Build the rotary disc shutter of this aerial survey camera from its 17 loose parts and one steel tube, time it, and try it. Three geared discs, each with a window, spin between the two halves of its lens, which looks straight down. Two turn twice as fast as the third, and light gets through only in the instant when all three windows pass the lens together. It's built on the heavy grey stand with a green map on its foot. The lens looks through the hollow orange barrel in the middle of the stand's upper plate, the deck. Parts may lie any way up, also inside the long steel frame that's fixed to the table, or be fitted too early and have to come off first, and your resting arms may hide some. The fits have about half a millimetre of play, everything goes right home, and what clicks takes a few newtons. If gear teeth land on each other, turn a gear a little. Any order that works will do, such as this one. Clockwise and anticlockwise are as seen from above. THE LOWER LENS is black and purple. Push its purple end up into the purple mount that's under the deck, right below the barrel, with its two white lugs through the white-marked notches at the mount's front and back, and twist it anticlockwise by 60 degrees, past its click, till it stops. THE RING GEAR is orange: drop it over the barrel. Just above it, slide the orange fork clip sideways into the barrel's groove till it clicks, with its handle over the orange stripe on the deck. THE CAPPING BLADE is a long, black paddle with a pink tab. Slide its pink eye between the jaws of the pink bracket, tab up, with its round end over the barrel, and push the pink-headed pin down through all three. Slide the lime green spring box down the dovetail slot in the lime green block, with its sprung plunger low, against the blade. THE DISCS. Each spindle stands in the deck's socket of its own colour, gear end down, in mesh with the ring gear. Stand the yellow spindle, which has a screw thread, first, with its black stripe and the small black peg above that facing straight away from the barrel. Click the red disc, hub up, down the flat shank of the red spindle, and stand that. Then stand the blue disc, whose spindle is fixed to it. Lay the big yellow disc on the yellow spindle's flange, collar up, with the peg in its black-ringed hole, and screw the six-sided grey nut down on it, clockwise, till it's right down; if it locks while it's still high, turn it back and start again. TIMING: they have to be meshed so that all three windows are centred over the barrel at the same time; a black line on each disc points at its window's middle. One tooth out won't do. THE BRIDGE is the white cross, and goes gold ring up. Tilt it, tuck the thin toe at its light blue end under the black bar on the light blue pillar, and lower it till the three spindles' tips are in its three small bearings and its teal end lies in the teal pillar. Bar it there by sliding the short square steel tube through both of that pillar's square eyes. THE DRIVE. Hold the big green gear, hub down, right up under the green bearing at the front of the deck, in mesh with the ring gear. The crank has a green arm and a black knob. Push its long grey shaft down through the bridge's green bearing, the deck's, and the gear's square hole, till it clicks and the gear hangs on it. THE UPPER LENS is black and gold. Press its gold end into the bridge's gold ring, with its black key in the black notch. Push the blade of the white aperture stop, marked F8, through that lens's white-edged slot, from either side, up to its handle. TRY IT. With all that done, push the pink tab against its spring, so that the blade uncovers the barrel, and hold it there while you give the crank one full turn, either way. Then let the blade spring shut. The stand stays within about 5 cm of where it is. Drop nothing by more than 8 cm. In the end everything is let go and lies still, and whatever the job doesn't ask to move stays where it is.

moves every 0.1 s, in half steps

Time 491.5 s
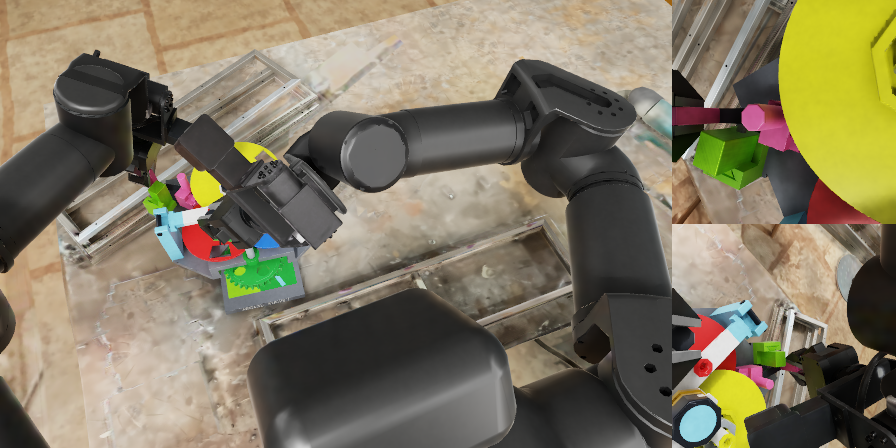C559 R453649341439571535549500587019e567615345 L416672376474596505482500402013e412607290

R499500502500500500523 L500500500500500500511
R502500501500500500518 L500500500500500500507
R501498498500500500505
hold
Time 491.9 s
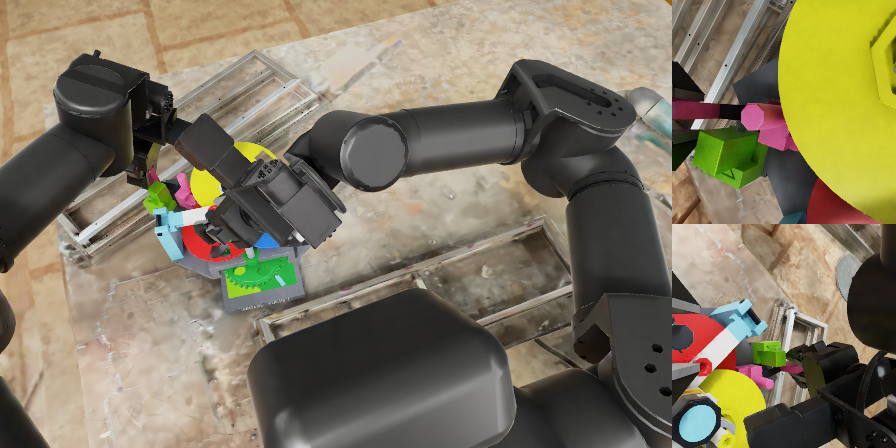C559 R453649342439571535549500587039e567615345 L416672376474596505482500402022e412606290

hold
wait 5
R515484492 L505478498
R528466485 L513456498
R533456483 L515442501
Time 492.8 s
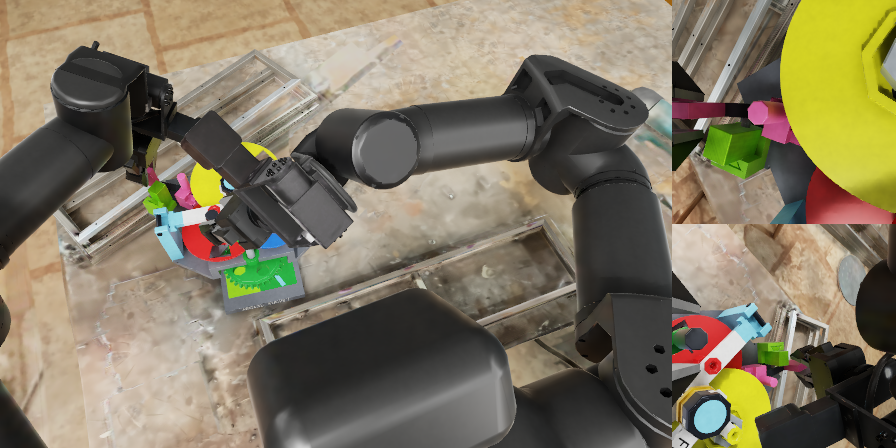C559 R457645339439571534549500587039e570613345 L417667375474596504482499402022e412604290

R533456483 L515440501
R533458483 L516440499
R533458483 L518440500e508456497
R519474490 L510464503e507466499
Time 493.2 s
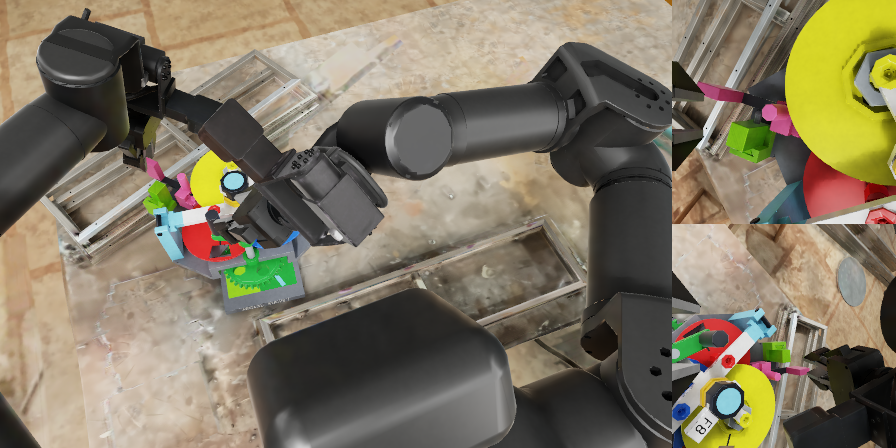C559 R463637335439571534549500587039e575610345 L420656374474597504483500402022e412598289

R505490498 L500484504
hold
hold
hold
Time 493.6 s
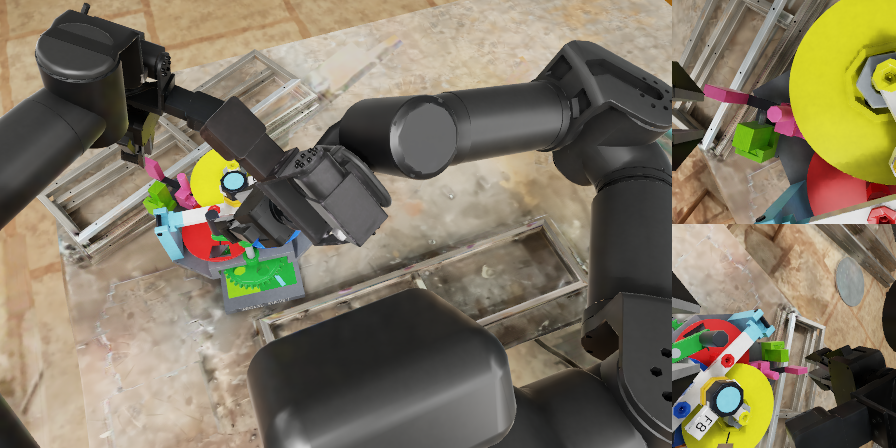C559 R464637335439571535549500587039e575609344 L420656374474596504483500402022e413597289

hold
hold
hold
hold
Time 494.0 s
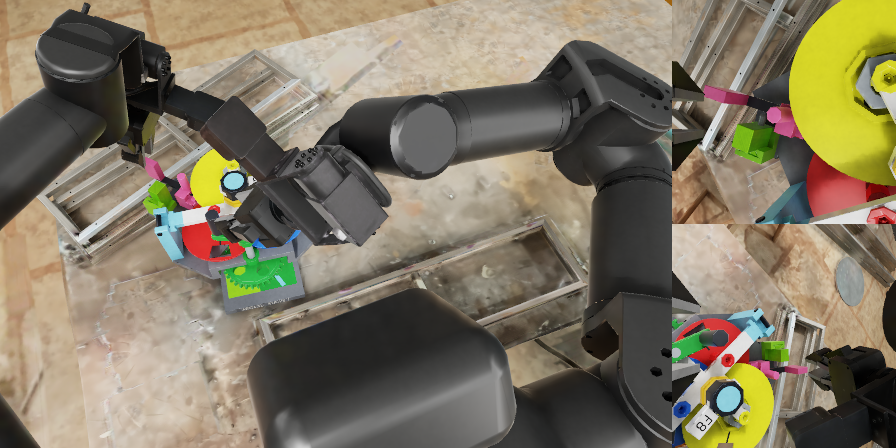C559 R464637335439571535549500587039e575609344 L420655375474596505482500402022e413597289

hold
hold
hold
hold
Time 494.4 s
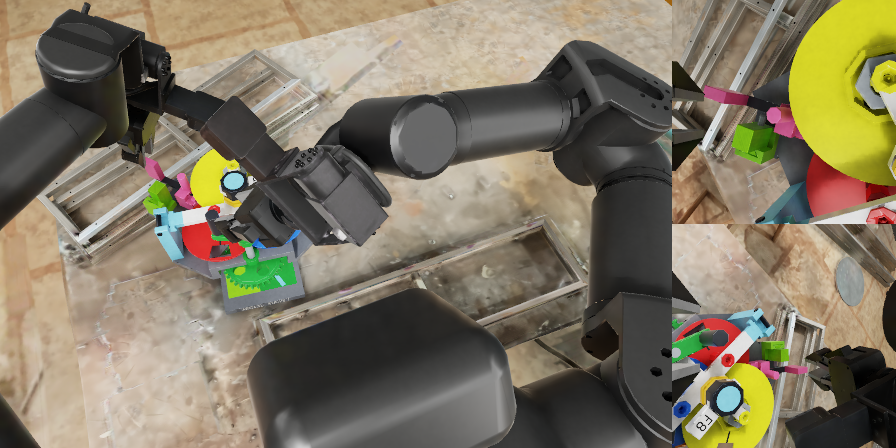C559 R464637335439571535549500587039e575609344 L420655375474596505482500402022e413597289

hold
hold
hold
hold
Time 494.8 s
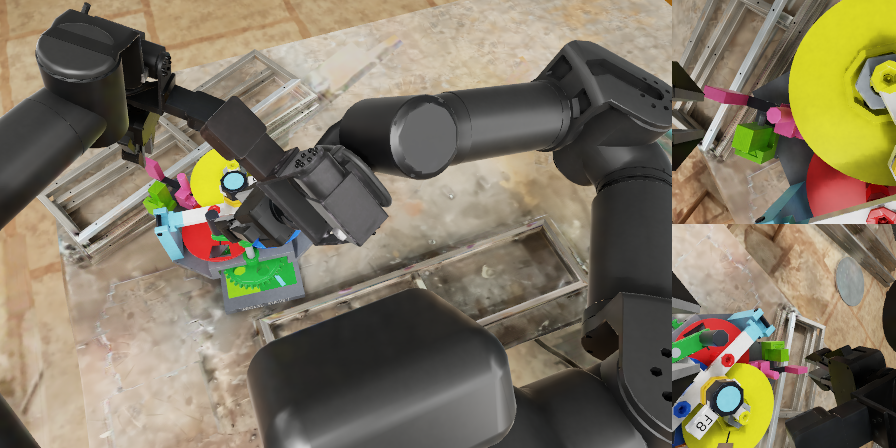C559 R464637335439571535549500587039e575609344 L420655375474596505482500402022e413597289

done
